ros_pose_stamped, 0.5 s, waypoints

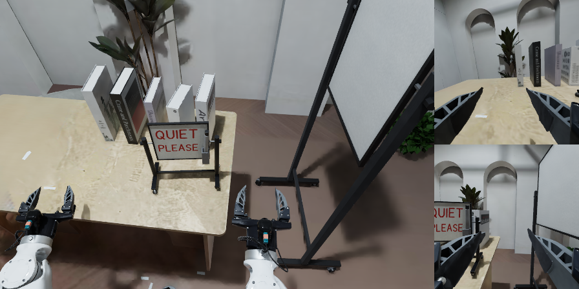R 465 -26 223, 99 6 14, 6 -100 0, 78. L 430 609 125, 97 24 3, 25 -96 -11, 78. Camera 79 38 852, 64 9 -76, 14 -99 0
right_pose: {position: {x: 0.4648, y: -0.0257, z: 0.2225}, orientation: {x: -0.657, y: -0.020, z: -0.753, w: 0.024}}
right_gripper: {position: 0.0778}
left_pose: {position: {x: 0.4300, y: 0.6087, z: 0.1249}, orientation: {x: -0.696, y: -0.047, z: -0.705, w: 0.127}}
left_gripper: {position: 0.0778}

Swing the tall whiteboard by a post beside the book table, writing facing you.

right_pose: {position: {x: 0.4706, y: -0.0632, z: 0.2380}, orientation: {x: -0.669, y: -0.020, z: -0.743, w: 0.024}}
right_gripper: {position: 0.0543}
